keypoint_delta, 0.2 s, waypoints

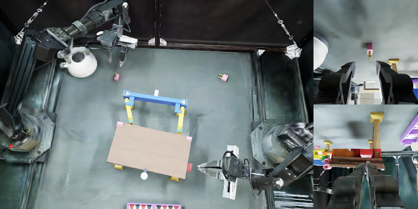R 152 787 75, -85 50 17, -20 0 -98, 0. L -153 859 495, -17 76 -62, 97 0 -26, 35. Camera 924, 1 94 35, 100 -1 0

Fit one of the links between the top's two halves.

R500500500500500500500500500 L508530497501488485492488487
